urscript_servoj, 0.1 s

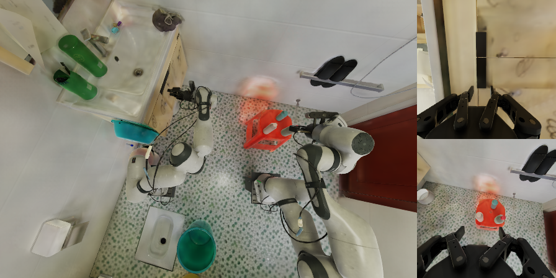R joints -1 -64 -9 -163 -7 126 -7, 344 -476 810, 46 -1 -89, 2 -100 3, 89. L joints 98 -68 -115 -97 27 103 -26, 603 346 693, 16 99 -1, -1 -1 -100, 48. Camera 72 -1 1550, 23 5 -97, 7 -100 -3
servoj([-0.0226, -1.1251, -0.1548, -2.8515, -0.1186, 2.2034, -0.1176]) # right
rq_move(0) # right
servoj([1.7128, -1.1945, -1.9992, -1.6953, 0.4644, 1.8014, -0.4569]) # left
rq_move(119) # left

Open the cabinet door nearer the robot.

servoj([1.7317, -1.2155, -2.0051, -1.6721, 0.4564, 1.7992, -0.4620]) # left
